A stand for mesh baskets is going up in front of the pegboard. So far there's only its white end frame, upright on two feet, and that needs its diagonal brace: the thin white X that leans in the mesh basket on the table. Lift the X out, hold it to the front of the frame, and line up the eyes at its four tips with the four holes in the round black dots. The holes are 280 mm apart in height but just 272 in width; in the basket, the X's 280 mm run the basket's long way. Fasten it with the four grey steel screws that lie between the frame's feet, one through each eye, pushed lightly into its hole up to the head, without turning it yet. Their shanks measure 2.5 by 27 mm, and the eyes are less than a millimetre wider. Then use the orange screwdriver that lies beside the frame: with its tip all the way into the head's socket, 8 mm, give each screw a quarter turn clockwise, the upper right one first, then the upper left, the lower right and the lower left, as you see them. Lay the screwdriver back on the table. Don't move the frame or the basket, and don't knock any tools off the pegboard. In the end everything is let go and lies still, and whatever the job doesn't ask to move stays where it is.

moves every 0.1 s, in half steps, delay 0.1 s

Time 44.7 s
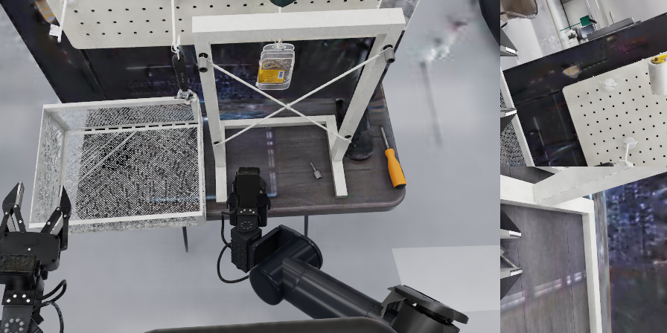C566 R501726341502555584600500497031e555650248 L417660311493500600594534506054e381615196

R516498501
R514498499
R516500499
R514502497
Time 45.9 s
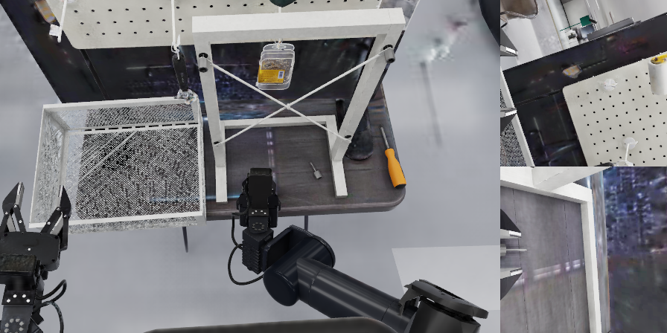C566 R506725340502554584600500497031e562650249 L417660311493500600594534506054e381615196

R493498490e506496508
R494500494e506496508
R498496502
hold
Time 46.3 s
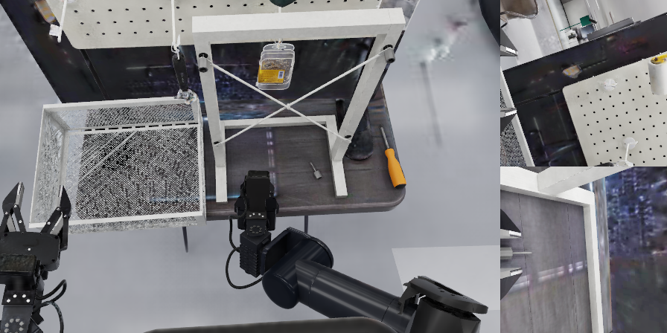C566 R505725339502555584600500497031e562649250 L417660311493500600594534506054e381615196

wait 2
R500504500
R502508502
R500510500
R498506500
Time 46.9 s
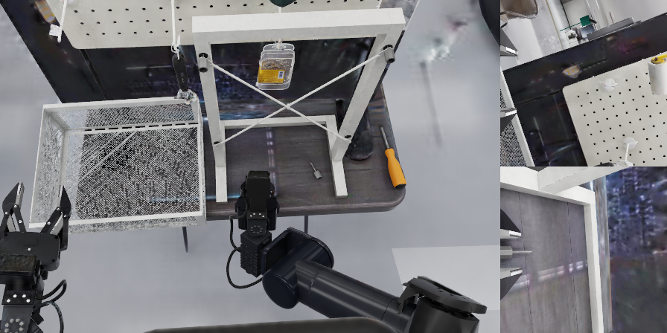C566 R505726339502555584600500498031e562649250 L417660311493500600594534506054e381615196

R498504500
hold
R498500500500500500469
R498500500500500500470
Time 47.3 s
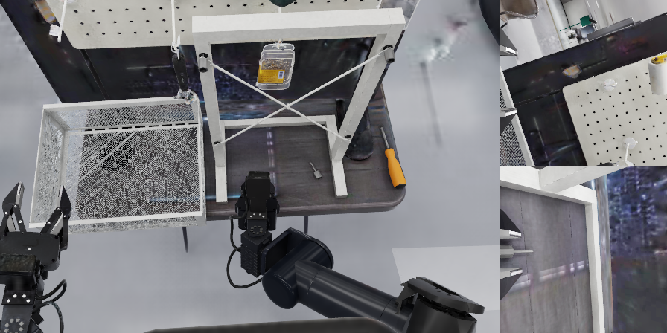C566 R505726339502554584600500498019e561649250 L417660311493500600594534506054e381615196

R498500498500500500481
R498500500500500500488
R500500500500500500488
R500500500500500500488
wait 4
R499474484
R500446468
